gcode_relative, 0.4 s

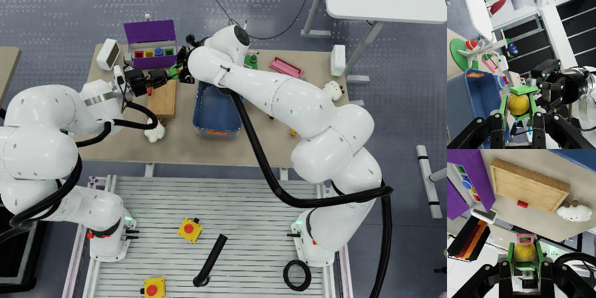R 505 161 230, 13 66 -74, -93 -18 -32, 36. L 504 169 227, 43 -90 -1, -30 -15 94, 36. Camera -184 -23 1149, 39 0 -92, 3 -100 2

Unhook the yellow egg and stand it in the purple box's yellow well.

T1 G91 G1 X0.3 Y-0.2 Z0.1 A0.0 B0.0 C0.0 S50.9
T2 G91 G1 X0.0 Y0.4 Z-0.2 A0.0 B0.0 C0.0 S36.1
